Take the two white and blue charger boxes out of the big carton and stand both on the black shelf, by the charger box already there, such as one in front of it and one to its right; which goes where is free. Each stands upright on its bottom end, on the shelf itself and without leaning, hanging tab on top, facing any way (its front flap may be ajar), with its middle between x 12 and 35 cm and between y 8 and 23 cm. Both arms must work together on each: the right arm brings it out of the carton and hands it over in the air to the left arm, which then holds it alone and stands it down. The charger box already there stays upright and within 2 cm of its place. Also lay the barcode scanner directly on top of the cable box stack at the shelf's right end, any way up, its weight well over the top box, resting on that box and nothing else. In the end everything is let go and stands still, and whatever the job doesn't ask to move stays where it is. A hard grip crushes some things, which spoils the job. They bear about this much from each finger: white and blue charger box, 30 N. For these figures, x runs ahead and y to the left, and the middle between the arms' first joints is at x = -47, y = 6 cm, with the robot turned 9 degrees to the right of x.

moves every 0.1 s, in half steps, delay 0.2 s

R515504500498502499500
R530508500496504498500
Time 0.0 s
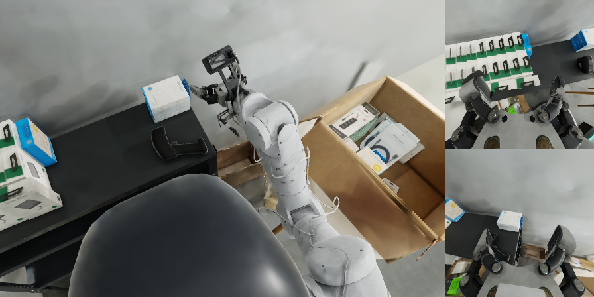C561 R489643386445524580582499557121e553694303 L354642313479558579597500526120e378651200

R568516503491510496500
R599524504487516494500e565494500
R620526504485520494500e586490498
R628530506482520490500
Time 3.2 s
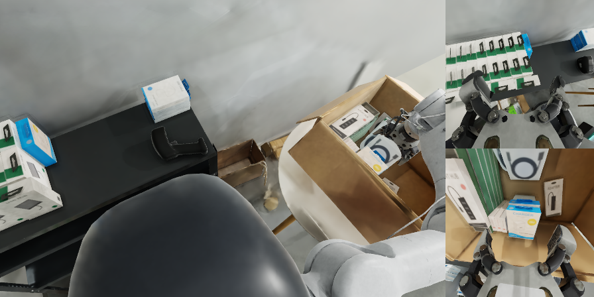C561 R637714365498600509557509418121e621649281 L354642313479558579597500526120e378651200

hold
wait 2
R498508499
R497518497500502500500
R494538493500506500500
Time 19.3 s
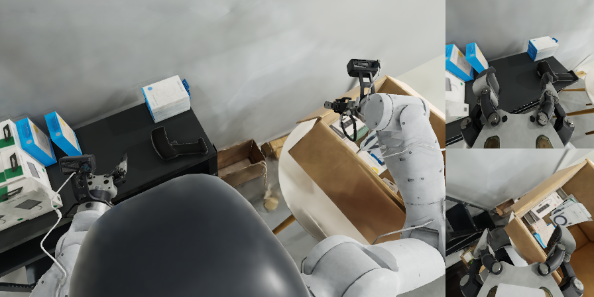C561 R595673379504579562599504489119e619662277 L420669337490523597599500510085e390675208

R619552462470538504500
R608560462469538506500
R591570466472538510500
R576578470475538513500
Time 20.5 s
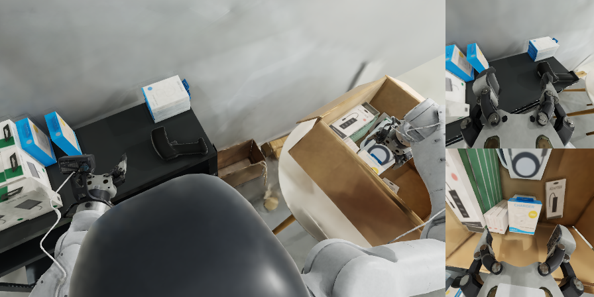C561 R635721362500599511558509419119e622653277 L420669337490523597599500510085e390675208

R503514499498506504500e501486507
R507508494
R505504498
hold
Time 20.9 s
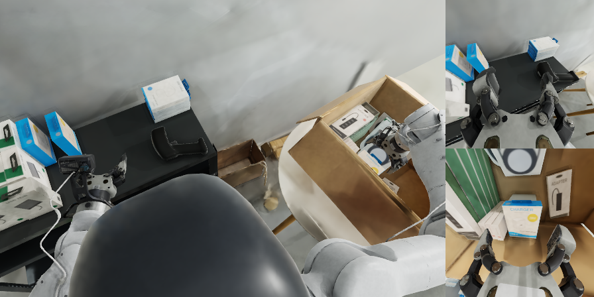C561 R635725362497600510553510416119e621653279 L420669337490523597599500510085e390675208

hold
hold
R502508501
R503516503498498499500
R504534506500496500500
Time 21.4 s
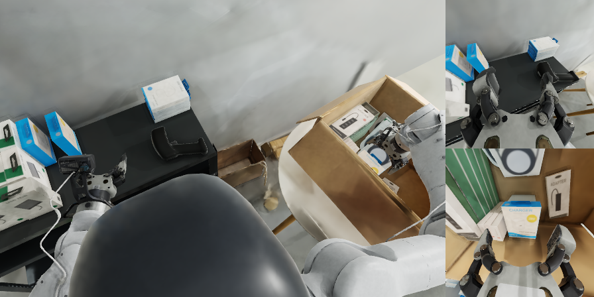C561 R636725362498600509553509416119e621653279 L420669337490523597599500510085e390675208

R506548511501496498500
R506552507
R503546508500498500500
R499542506
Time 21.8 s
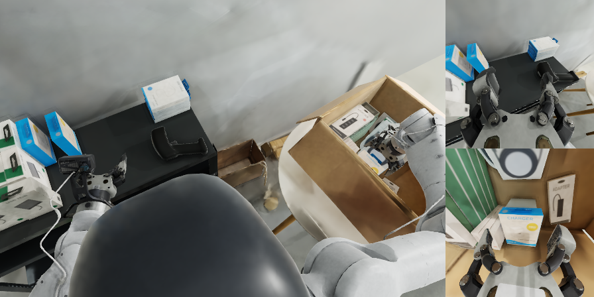C561 R637734363498600509555509417119e620653282 L420669337490523597599500510085e390675208

R500538504
R498532504
R500526504
R498516504500500500493e496496514
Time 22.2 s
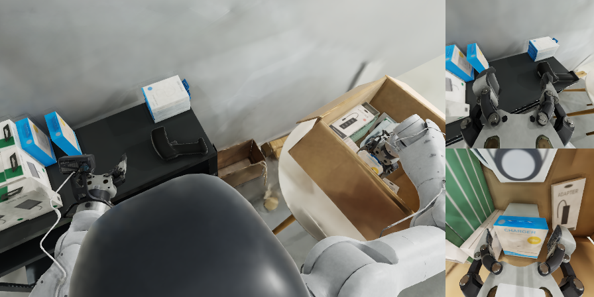C561 R637742364498600509556509418119e619654285 L420669337490523597599500510085e390675208

R498510504500500500493
R502504501498500499486
R503502499498500499486
R501502498500500500486
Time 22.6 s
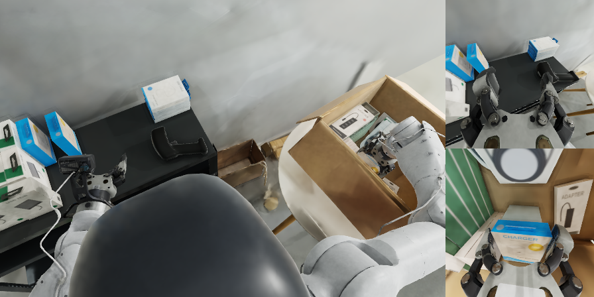C561 R636744365498600509556509418113e618654287 L420669337490523597599500510085e390675208

R501502498500500500493
R501502498500500500493
R501502498500500500493
hold
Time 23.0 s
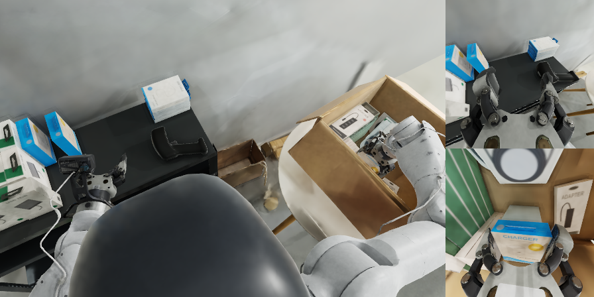C561 R636744365497600509556509418113e618654288 L420669337490523597599500510085e390675208

R503492499
R504482500
R504458502
R504438506
R505422509
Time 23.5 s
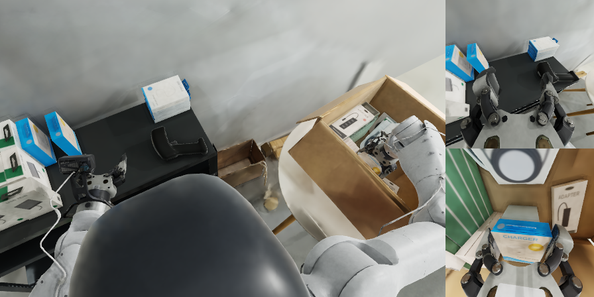C561 R637741364498600508556508417113e619653286 L420669337490523597599500510085e390675208

R506416507503498499490
R506404511508494491490
R508396512513490484490
R504380515522482475490
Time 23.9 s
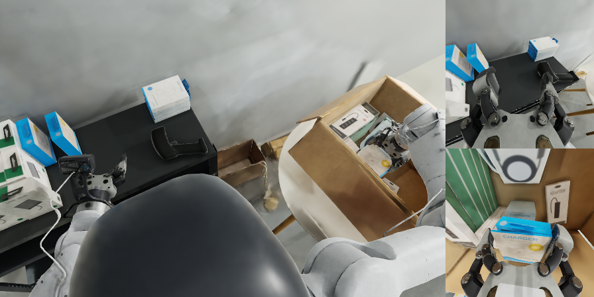C561 R640725365502600510557507418113e621651282 L420669337490523597599500510085e390675208

R506368516528476466490
R499366517529472464490
R495368515529472464490
R475384517528472471490
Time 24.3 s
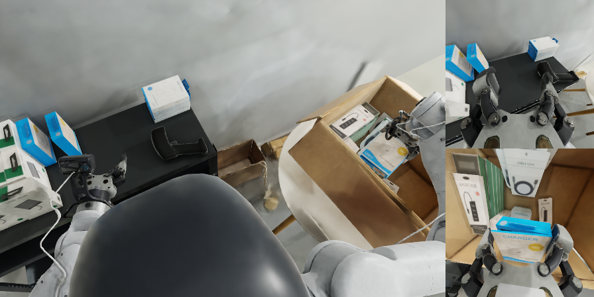C561 R642699367522594528571505430113e623651272 L420669337490523597599500510085e390675208

R457396518526472476490e497528477
R430416520525468483490e493534486
R408426526526466490490
R389442524523464492490
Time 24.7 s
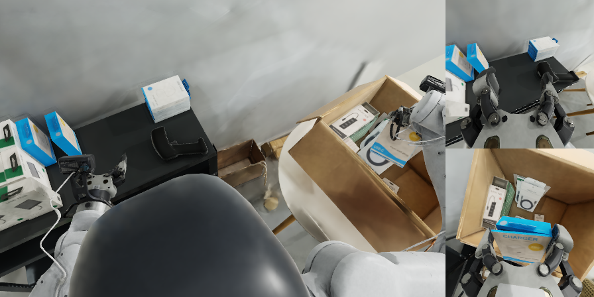C561 R635679371530582549585501447113e623653266 L420669337490523597599500510085e390675208

R378452525521462496490
R371458527519460497490e488532517
R370462524519460497490e487534525
R365458524520462498490
